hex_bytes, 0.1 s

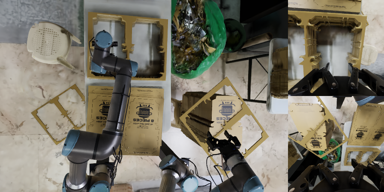R 514 908 -232, -1 87 50, -100 -1 -1, 88. L -42 1227 246, -2 99 11, -100 -2 -1, 70. Camera 2089, 16 99 -5, 99 -16 0

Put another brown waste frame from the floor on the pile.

8008008008008008000008A09377F58018247E0321
